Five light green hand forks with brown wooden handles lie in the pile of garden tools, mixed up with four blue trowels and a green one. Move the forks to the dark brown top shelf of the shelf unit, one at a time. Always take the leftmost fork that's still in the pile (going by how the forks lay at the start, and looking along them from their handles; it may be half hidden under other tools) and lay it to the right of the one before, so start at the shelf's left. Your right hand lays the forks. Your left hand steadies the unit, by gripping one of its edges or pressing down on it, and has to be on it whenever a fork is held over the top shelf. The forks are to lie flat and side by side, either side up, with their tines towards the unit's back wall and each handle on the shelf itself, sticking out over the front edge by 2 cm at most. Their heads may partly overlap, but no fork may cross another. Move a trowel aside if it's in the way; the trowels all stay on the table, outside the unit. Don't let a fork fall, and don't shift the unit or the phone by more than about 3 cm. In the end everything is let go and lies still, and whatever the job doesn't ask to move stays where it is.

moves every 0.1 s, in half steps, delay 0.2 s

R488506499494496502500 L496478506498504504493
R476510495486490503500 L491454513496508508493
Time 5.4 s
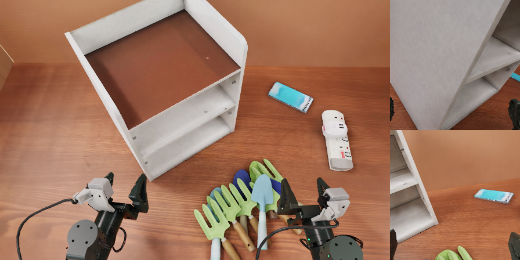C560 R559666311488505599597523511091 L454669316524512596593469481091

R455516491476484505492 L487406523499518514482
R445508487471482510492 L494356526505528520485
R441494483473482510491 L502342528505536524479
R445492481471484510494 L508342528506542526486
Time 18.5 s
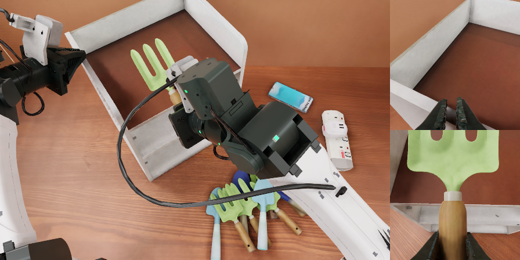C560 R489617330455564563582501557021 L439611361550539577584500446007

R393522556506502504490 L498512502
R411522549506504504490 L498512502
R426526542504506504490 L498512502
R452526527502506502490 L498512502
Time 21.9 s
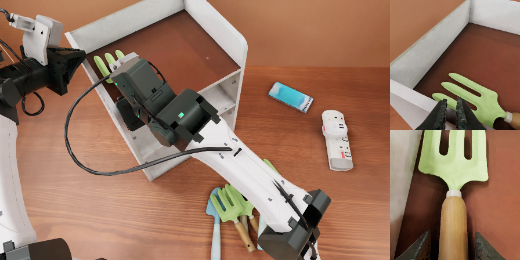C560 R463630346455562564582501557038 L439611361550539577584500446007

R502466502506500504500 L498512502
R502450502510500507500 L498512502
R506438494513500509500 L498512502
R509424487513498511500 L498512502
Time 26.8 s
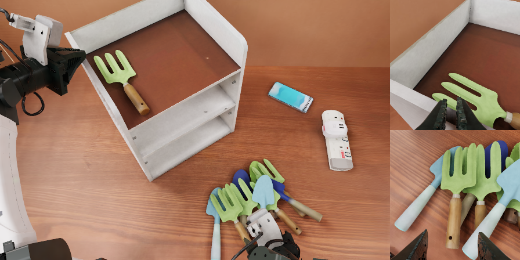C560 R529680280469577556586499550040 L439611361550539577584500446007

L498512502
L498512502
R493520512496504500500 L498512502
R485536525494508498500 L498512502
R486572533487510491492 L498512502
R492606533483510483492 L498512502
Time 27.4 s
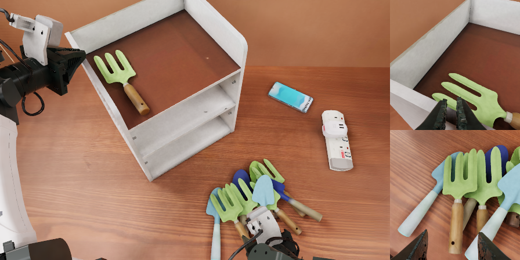C560 R527679282467575557588502548040 L439611361550539577584500446007

R505616514483504481495 L498512502
R514610495487498485500 L498512502
R517578485491496488500 L498512502
R519548485493498490500 L498512502
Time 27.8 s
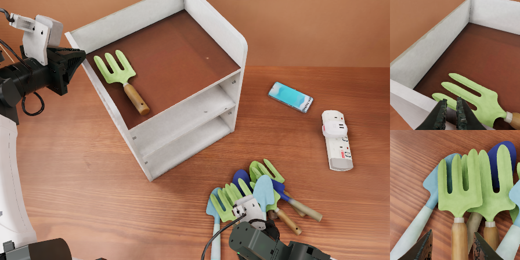C560 R523690289473579555591502542033 L439611361550539577584500446007

R517532487496498492500 L498512502
R515528489496498492500 L498512502
R515528487496498492500 L498512502
R515528487496500492500 L498512502
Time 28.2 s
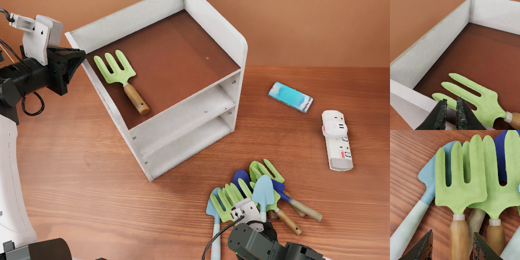C560 R523695289474580554590501543032 L439611361550539577584500446007

R513522489496500494500 L498512502
R508512496 L498512502
R504506498 L498512502
R502504498 L498512502
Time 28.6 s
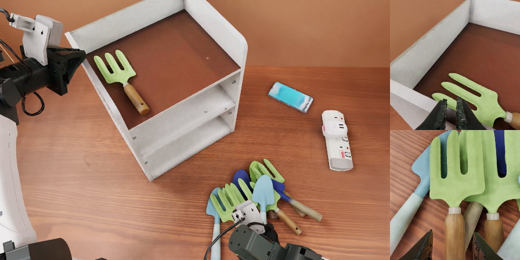C560 R525698288476581553590499543032 L439611361550539577584500446007

R502504498 L498512502
L498512502
L498512502
L498512502
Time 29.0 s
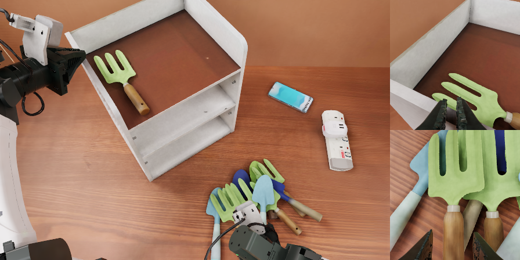C560 R526698288476582553590499543032 L439611361550539577584500446007

R500512500 L498512502
R500526500 L498512502
R500532498 L498512502
R502534498 L498512502
R500528500 L498512502
R500524500 L498512502
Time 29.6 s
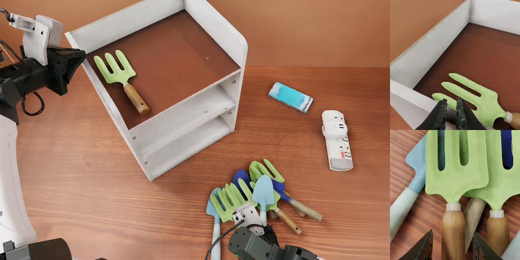C560 R526702288476582553590499543032 L439611361550539577584500446007

R500516500 L498512502
R500512500 L498512502
R498506500 L498512502
L498512502
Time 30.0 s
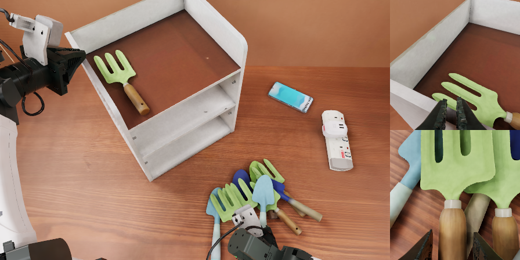C560 R526706288477582552590498543032 L439611361550539577584500446007

L498512502
L498512502
L498512502
L498512502
L498512502
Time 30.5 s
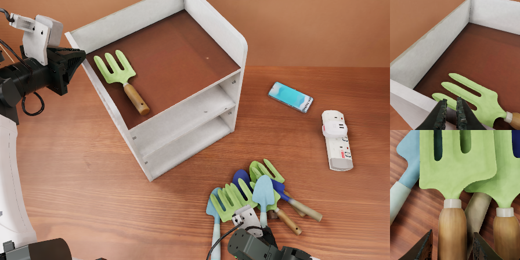C560 R526707288477582552590498543032 L439611361550539577584500446007

L498512502
R502498502500500500467 L498512502
R504498502500500500467 L498512502
R502486500500498500480 L498512502
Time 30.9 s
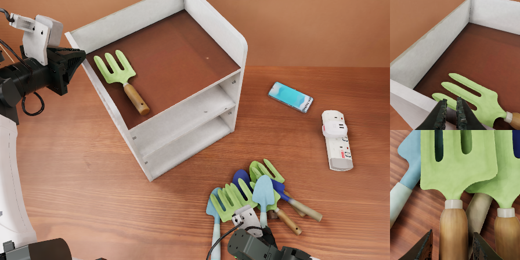C560 R526707288477582553591499542026 L439611361550539577584500446007

R502470500500498500480 L498512502
R498442502500498502480 L498512502
R488412507 L498512502
R479390513505498510490 L498512502
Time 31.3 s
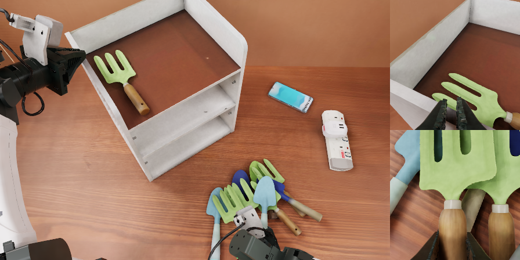C560 R528706286479583551591497542021 L439611361550539577584500446007

R475378516507498512490 L498512502
R479410513507498510490 L498512502
R483442513507500510490 L498512502
R488468509504500506490 L498512502
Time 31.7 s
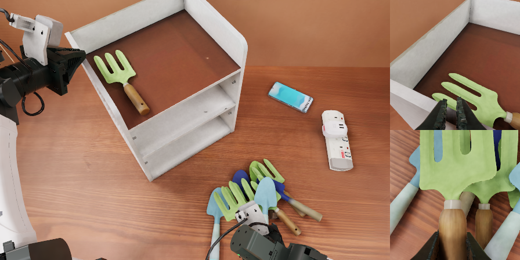C560 R527694286479584551590497543021 L439611361550539577584500446007

R492474508 L498512502
R492472508504500504490 L498512502
R492472508504500504490 L498512502
R492478508504500504490 L498512502
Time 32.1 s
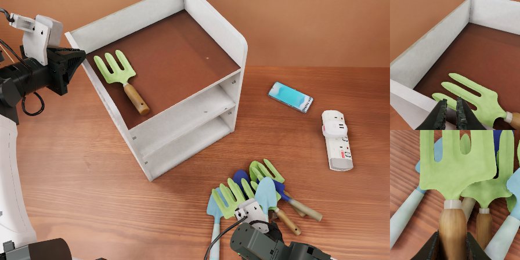C560 R527691287478583551590498543021 L439611361550539577584500446007

R496486506 L500512502
R498492502 L498512502
R500494502 L498512502
L498512502
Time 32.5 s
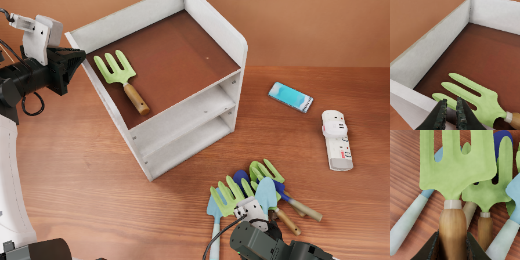C560 R525689287476582552590499543021 L439611361550539577584500446007

L498512502
L498512502
L498512502
R492476508500498504490 L498512502
R485454517501498510490 L498512502
R468418528501496520490 L498512502
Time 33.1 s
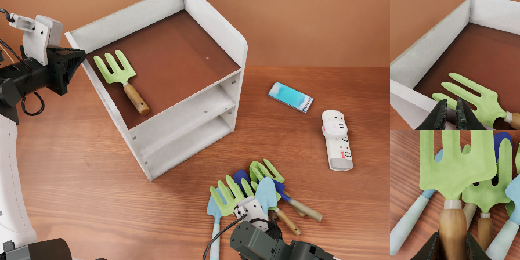C560 R525688288476582552590499543021 L439611361550539577584500446007

R458398529497492524490 L498512502
R450388531496490526490 L498512502
R448390529494488526490 L498512502
R446394527494486526490 L498512502
